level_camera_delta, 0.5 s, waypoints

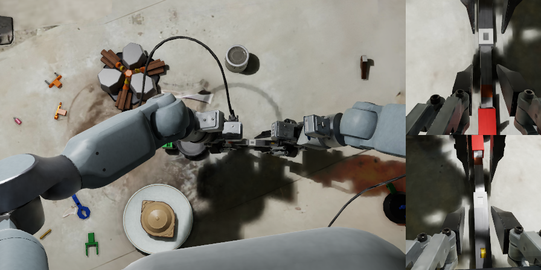R 142 1182 224, -67 74 1, 3 1 100, 30. L 91 1186 230, 57 82 -1, -2 0 -100, 26. Camera 1204, 0 98 20, 100 0 0

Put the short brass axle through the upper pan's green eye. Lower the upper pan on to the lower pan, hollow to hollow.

R511505501500501497504 L499493498500500500504
